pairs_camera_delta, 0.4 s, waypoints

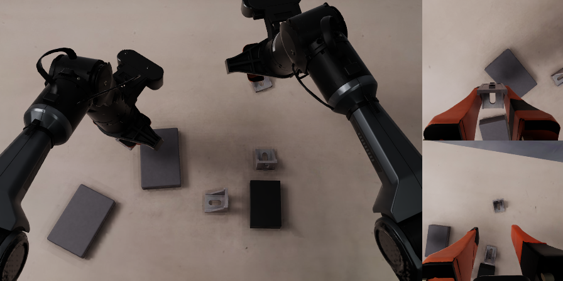R 95 -122 833, -11 2 99, 98 -19 11, 51. L -134 -18 882, 15 28 95, 81 52 -28, 34. Camera 899, 0 -37 -93

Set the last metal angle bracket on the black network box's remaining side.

R: position x=+2 y=-31 z=+49 rotation rx=+2.5 ry=-2.5 rz=-7.7 grip=+1 | L: position x=+41 y=+36 z=-19 rotation rx=-1.3 ry=-7.1 rz=-5.7 grip=-34
